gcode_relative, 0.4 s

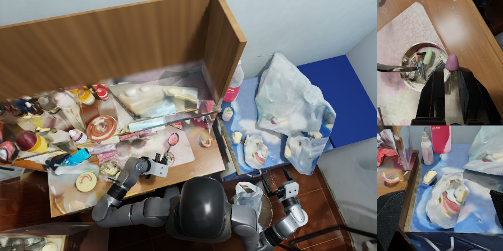R 167 -281 184, 90 35 -26, 36 -93 -2, 82. L 163 155 82, 13 -52 -85, -97 13 -22, 11. Camera 45 49 1081, 30 1 -95, 9 -100 1

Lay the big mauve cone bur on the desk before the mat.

T2 G91 G1 X-29.7 Y23.1 Z-17.7 A-7.7 B-3.5 C12.5 S0.0
